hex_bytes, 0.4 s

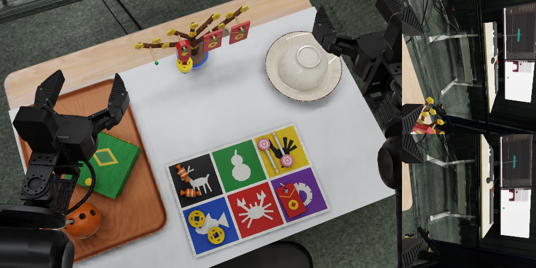R 273 645 440, -19 30 93, 98 -2 20, 108. L -203 669 302, 9 32 94, 100 -3 -8, 101. Camera 877, 0 96 26, 100 0 0

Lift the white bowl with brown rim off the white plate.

7437D68149126CA67A00070980B53990473F77911C
